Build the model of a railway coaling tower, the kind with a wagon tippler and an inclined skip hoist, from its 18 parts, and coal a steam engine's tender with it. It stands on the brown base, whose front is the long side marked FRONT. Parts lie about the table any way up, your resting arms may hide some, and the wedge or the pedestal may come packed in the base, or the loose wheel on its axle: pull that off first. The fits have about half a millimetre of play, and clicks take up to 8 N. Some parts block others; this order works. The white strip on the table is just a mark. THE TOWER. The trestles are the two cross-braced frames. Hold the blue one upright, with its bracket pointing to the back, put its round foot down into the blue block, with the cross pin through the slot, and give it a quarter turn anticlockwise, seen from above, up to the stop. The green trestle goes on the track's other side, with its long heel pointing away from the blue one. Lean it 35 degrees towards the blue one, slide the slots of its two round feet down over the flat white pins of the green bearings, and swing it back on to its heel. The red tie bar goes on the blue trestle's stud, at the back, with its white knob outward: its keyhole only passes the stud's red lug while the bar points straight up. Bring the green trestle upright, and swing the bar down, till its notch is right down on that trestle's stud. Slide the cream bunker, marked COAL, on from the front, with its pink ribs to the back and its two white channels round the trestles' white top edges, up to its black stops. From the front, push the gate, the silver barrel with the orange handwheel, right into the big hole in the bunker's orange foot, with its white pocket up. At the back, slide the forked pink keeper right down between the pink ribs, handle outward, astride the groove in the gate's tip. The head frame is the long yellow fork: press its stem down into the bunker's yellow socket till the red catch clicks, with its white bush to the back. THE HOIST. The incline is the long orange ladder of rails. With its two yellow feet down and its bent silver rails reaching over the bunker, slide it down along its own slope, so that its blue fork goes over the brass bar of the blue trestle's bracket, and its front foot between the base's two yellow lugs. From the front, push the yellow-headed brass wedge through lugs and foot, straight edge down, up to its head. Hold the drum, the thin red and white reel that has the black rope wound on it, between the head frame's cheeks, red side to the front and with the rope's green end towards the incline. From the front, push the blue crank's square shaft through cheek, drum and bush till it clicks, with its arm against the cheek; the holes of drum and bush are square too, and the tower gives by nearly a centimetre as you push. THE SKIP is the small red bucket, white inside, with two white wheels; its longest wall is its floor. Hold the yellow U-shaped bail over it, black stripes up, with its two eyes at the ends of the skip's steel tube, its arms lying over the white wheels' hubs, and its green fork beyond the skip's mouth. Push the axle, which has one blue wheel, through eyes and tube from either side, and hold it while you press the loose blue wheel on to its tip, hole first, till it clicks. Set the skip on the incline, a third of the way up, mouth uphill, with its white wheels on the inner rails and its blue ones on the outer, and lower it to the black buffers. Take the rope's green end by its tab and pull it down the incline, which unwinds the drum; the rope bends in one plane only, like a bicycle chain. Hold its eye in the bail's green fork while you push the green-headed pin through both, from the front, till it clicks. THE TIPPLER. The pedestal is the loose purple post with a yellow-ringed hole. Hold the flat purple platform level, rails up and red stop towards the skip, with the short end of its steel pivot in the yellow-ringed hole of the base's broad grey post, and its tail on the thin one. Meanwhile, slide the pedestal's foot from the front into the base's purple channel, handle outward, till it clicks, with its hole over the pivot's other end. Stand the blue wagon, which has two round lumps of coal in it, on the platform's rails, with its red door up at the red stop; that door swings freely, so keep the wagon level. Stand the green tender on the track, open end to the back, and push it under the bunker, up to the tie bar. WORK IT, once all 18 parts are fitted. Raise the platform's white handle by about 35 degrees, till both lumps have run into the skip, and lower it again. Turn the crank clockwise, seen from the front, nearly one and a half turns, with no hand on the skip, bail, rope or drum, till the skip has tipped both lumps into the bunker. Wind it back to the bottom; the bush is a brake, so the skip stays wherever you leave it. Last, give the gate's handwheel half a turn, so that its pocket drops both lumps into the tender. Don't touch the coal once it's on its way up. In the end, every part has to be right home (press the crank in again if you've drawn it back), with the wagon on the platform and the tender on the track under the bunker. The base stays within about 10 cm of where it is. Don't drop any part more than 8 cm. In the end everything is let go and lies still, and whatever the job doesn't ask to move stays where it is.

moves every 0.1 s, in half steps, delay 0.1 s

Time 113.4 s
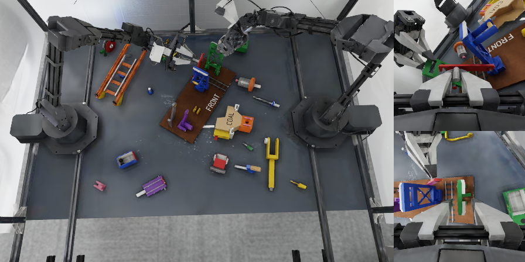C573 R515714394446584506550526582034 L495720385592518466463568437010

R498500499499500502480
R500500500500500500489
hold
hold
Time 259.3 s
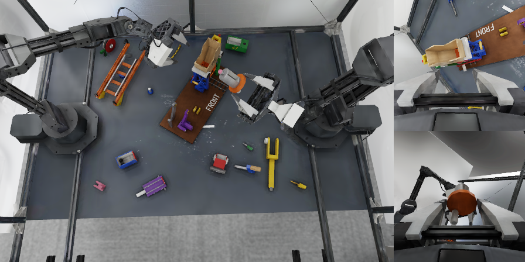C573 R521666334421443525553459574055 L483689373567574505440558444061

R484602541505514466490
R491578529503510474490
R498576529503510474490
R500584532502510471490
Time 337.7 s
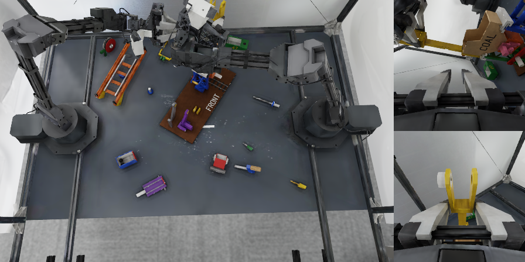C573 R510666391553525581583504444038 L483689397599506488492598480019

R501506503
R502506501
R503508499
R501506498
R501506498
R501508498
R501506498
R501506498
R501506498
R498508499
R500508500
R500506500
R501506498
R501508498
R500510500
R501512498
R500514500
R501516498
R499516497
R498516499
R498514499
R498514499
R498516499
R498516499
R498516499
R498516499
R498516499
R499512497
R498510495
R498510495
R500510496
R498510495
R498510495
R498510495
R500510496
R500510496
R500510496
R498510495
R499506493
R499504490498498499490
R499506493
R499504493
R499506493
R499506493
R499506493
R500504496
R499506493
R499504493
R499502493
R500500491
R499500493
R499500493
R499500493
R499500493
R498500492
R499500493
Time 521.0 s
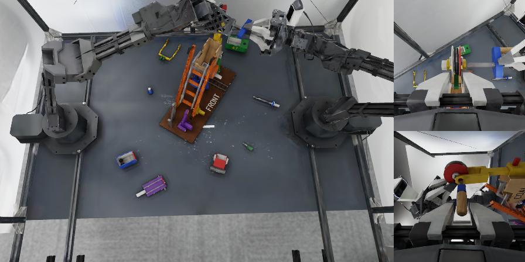C573 R528665377404501528501600499020 L508663384535574557585500448016

L497494501
L497494501
hold
hold
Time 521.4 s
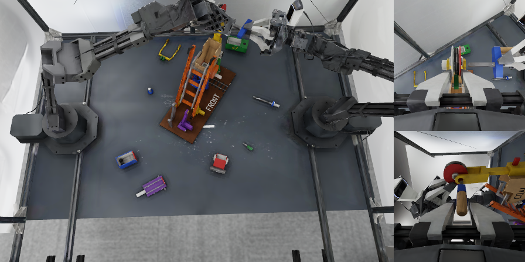C573 R528665377404501528501600499020 L508662383535574557585500448016

hold
hold
L500504500
L499506497
L499510497501498503490
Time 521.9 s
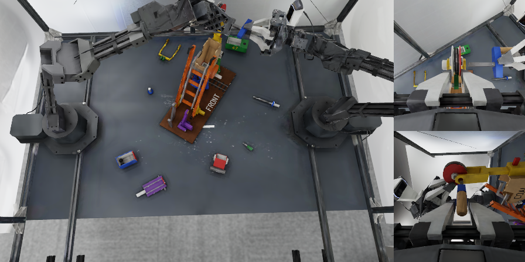C573 R528665377404501528501600499020 L508663383535574557585500448016

L499510497500500504490
L500510496
L501514494497500505490
L502516492
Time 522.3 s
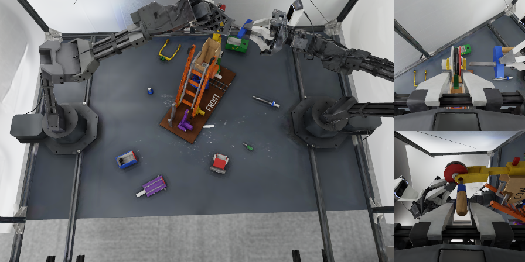C573 R528665377404501528501600499020 L507663383534575557586500449016

L503518495
L505518496
L505516496
L505512496
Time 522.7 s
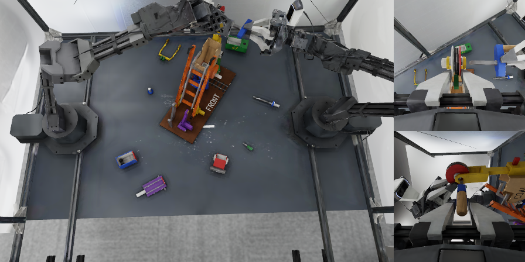C573 R528665377404501528501600499020 L507664383533575557586501449016

L504512497
L505512496
L505512496
L505510496
L504508497
L503508499
L503508499
L503510499
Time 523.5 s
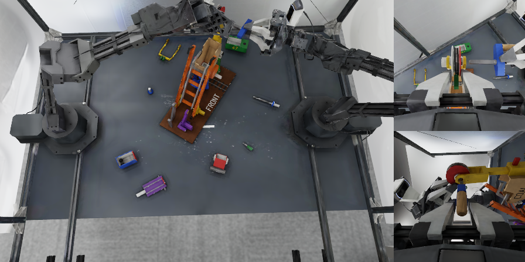C573 R528665377404501528501600499020 L507664383533575557586501449016

L500506500
L499502502
hold
hold
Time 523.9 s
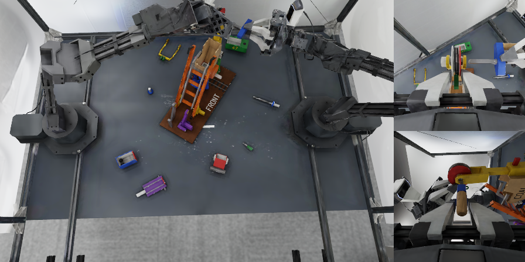C573 R528665377404501528501600499020 L507665382533576557586501448016

hold
L498502499502500501490
L498502499503500504490
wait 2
L501494498
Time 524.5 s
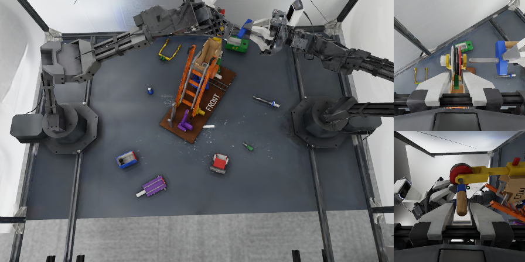C573 R528665377404501528501600499020 L507666382532576557586503449016

L501494498
L500494500
L500494500
L500494500
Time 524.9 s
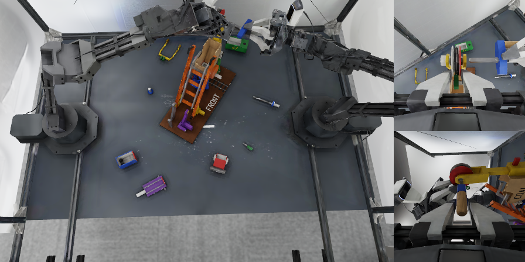C573 R528665377404501528501600499020 L507666382532576557586503449016

L499494502
L500496500
L500496500
L500496500
L500494500
L500494500
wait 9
R496496500502498501490
R493496501505498503490
R496496500
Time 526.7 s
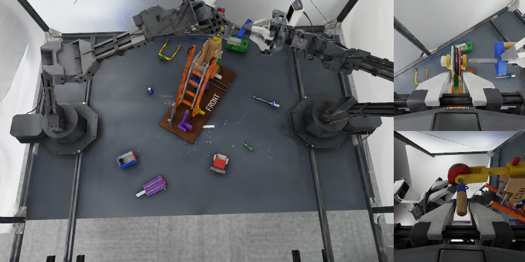C573 R528666377404501528501600500020 L507665382532575557586503449016

R497496498
R497498498
hold
hold
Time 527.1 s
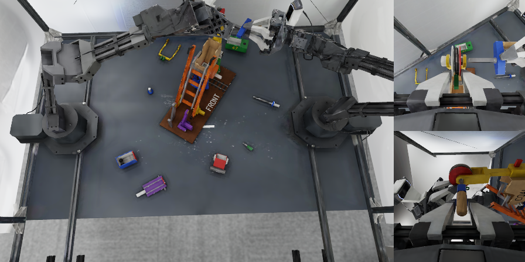C573 R528665377404500528500600501020 L507665382532575557586503449016

hold
R497498498
R494498499
R495498497
R497498498
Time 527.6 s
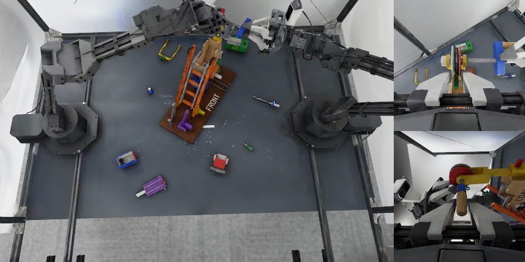C573 R527665377404499528500600502020 L507665382532575557586503449016

hold
hold
R497500501
R496500503499500502490
R496500503
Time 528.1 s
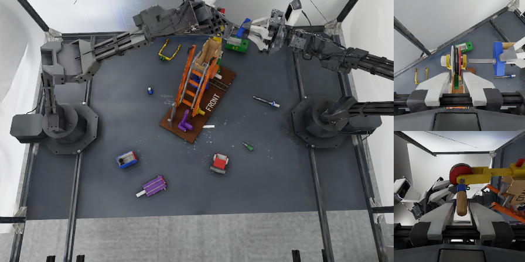C573 R527665377404499528500600502020 L507665382532575557586503449016

R495500502
R495500502
R495498502
R494500503
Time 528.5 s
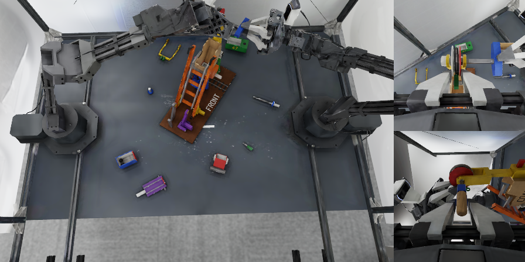C573 R526665378404499528499600501020 L507665382532575557586503449016

R494500503
R492500502
R492496502
R491498504
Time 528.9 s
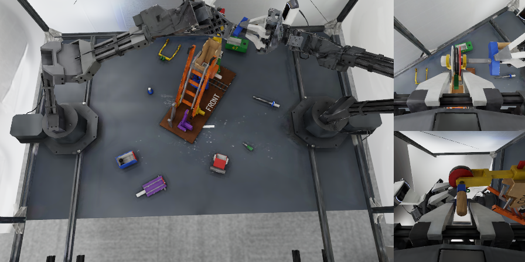C573 R525665378404499528499600501020 L507665382532575557586503449016

R489498508
R489498508
R487498507
R485498506 L503502495
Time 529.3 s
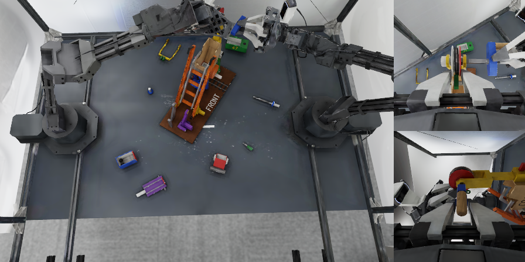C573 R524665380404499528499600501020 L506665383531576558586503449016

R500500500 L505500491
R500500500500500500490 L506500490
L507500488
L506500490
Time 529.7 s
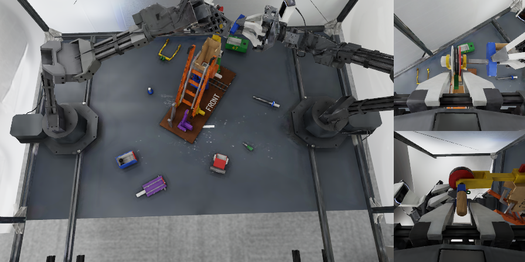C573 R523665381404499529499600501020 L506665384531576558587503450016

L506500490
L506500490
L506500490
L506502490
L507500488
L506500490
L506500490
L506500490
L506500490
L506500490
L506500490
R503500499 L506500490
L506502490
L506500490
L506500490
L506500490
L505500491
L506500490
L505500491
L506500490
L506500490
L506500490
L506500490
L506500490
L506500490
L506500490
L506500490
L505500491
L506500490
L506500490
L506500490
R506498497 L506500490
R512500495 L506500490
R517500491 L506500490
R520502488 L504500493
R521500491
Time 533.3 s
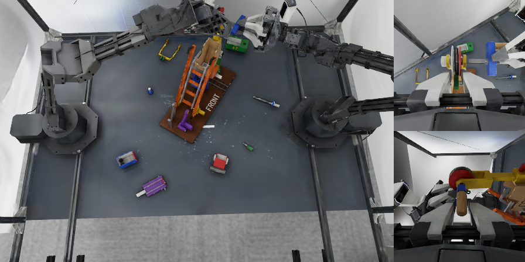C573 R524665379404499528500600502020 L507665382532575557586503449016

R522500494
R524500495 L497500505
R519500499 L492502509
R517502503 L490502513
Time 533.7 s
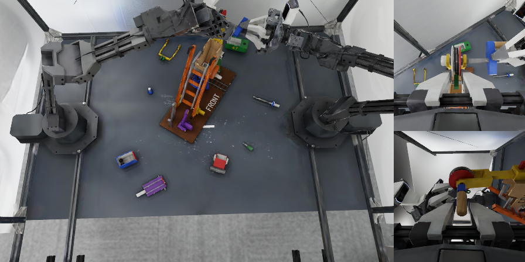C573 R526665378404499527500600502020 L508665381533575557585502447016

R514502503 L491502511
R512500502 L492502509
R511500501 L495502509
R511500501 L494502506
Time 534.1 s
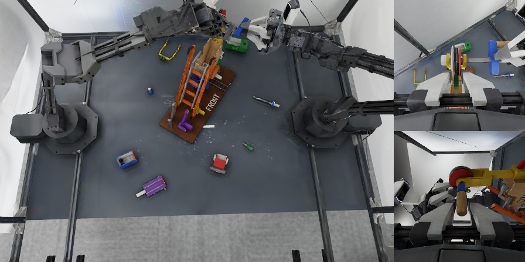C573 R526665378404499528500600502020 L508665381533576557585503448016

R508500502 L496498507
L497500505
L497500505
L497500505
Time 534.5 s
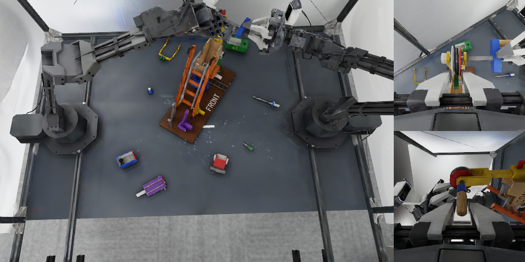C573 R527665378404499528499600501020 L507665381532576557585503448016

L498500503
hold
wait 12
L500498500496500503490
L502496501493500505490
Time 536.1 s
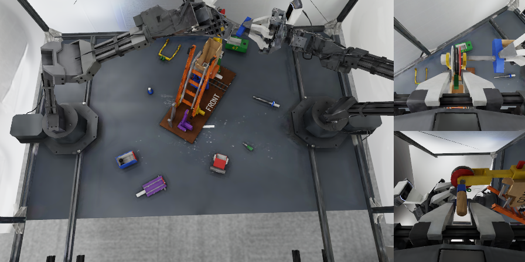C573 R528665378404499529499600501020 L507665382531576557586503448016

L504496505490500506490
L505500507487500507490
L505500507487500507490
L503500506487500507490
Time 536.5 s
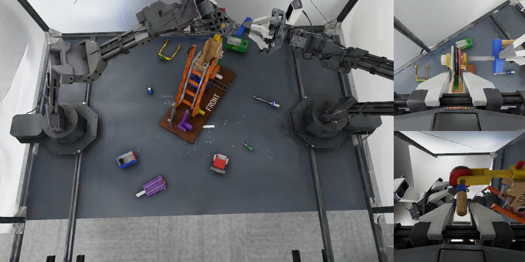C573 R528665378404499529499600501020 L507664382529581552585503448016

L504502505491500504490
hold
hold
hold
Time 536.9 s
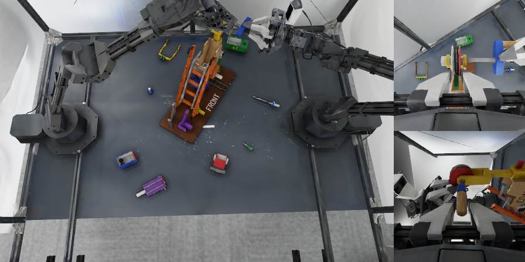C573 R528665378404499529499600501020 L507664383527583549586503448016

hold
hold
hold
hold
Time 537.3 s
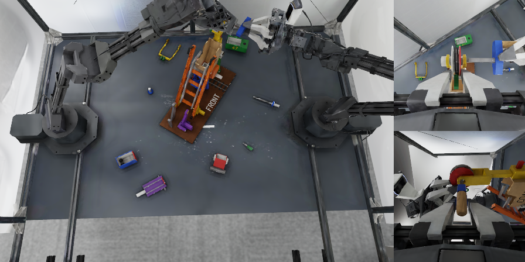C573 R528665378404499529499600501020 L508664383527583549585502448016

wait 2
R498500499
R496500503
R496502500499498502490
R496498500
R496496500
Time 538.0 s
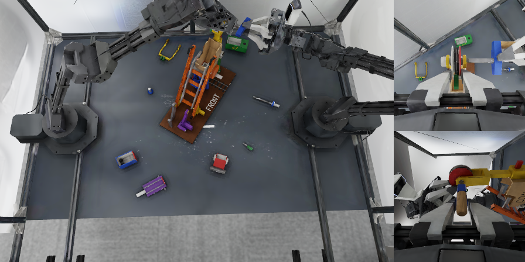C573 R527665378404499528499600500020 L508664383527583549585502448016

R496498500502496501490
R495496502
R493494505
R492492507 L502500497
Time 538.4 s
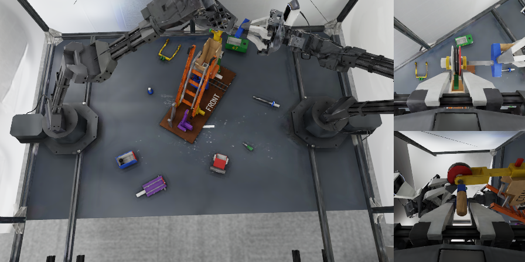C573 R526666378404499527499600499020 L507664384527583549586503448016

R492492507 L502500497
R490492510 L503500495
R500500500500500500490 L504500493
R500500500 L503500490
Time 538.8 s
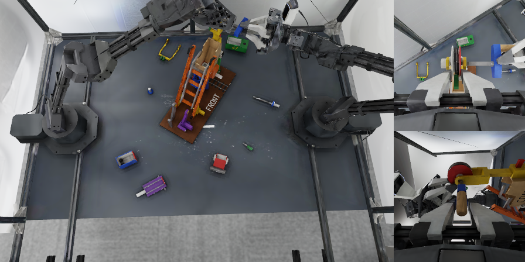C573 R526666379404499527498600499020 L507664384526583549586503449016

L505500491
L503500490
R499500502 L502500492
R498502503 L501500494
R498502503 L503500495
R500502504 L500500496
R498504503 L500500496
R497504501 L500500496
R496504500
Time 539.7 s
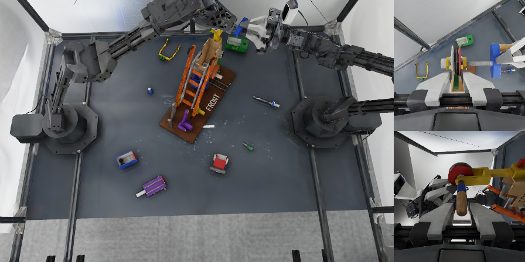C573 R526666379404498526497600499020 L508665384527583549586503448016

R497502498
R497500498
hold
R498498499
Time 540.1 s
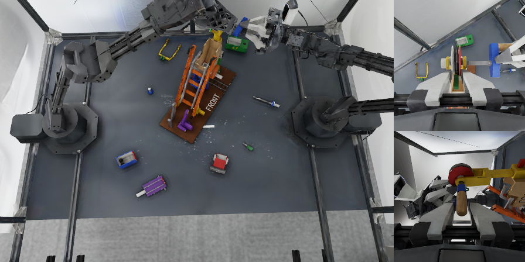C573 R525666379404498527497600498020 L508665384527583549586503448016

R499498502
hold
R500496504
R502498505
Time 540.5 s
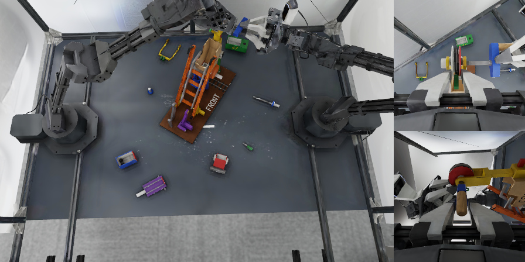C573 R525666379404498527498600498020 L508665383527583549586503448016

R502500505
R502502505
R500502504
R498502503
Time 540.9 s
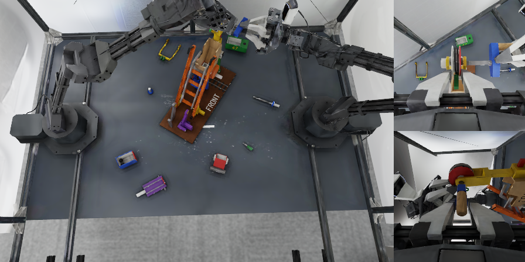C573 R525666379404498526498600498020 L508665383527583549586503448016

R498502503
hold
hold
hold
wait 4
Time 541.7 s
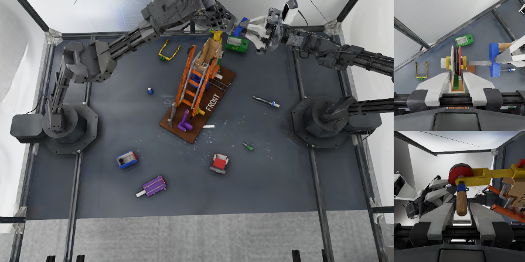C573 R525666379404498526498600499020 L507665383527583549586503448016

R498500503
R495500504
R495500504
R494500503
R494500503 L502500497
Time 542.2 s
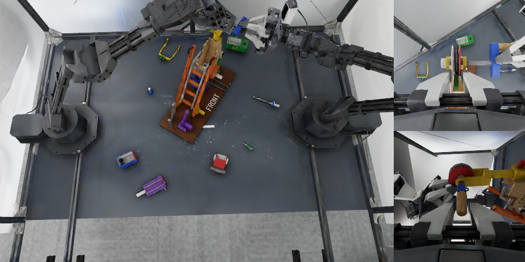C573 R525665379404498527498600499020 L507665384526583549586503449016

R496500503 L505502496
R500500500 L505500496
L503500495
L505500496
R503500499 L505500496
R504498497 L505502496
R505498496 L502502497
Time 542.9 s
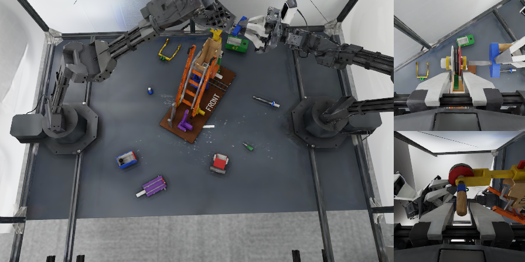C573 R525665379404498527498600499020 L507665384526583549586503449016

R505496498 L504500497
R506496497 L504500497
R506494497
R505494498
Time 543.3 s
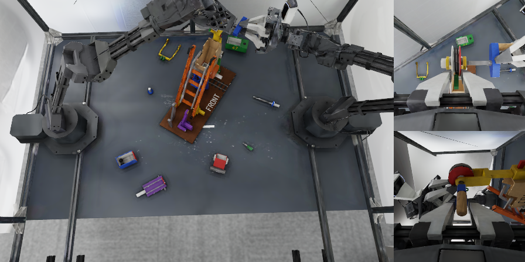C573 R525665379404499526499600500020 L507664384526583549586503449016

R505492498
R504492500
R504494500 L500504500
R504492500 L499504502
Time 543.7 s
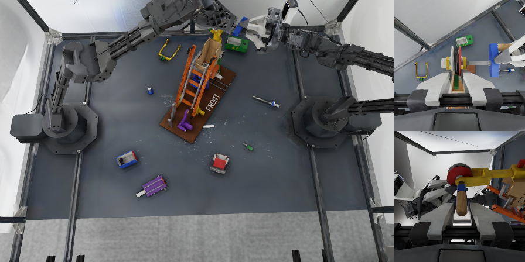C573 R525665379403499526499600499020 L507664384527583549586502449016

R504494500 L499504502
R503494502 L500504500
R503494502 L499504502
R503494502 L499504502
R503494499
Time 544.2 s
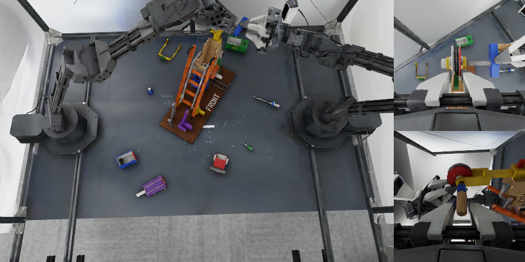C573 R525665379404499526499600499020 L508664384527583549586502448016

R502496501 L500504500
R502496501 L497504501
hold
L497504501
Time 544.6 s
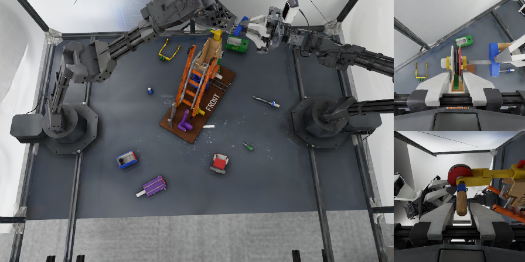C573 R526665379404499527499600499020 L508664383528583549585502448016

L497500505
L496500507
L496502507
L497500505
L496500507
L496500507
L497500505
L497500505
L497500505
L497500505
L498500503
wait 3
R499500497
R499504497
R499504497
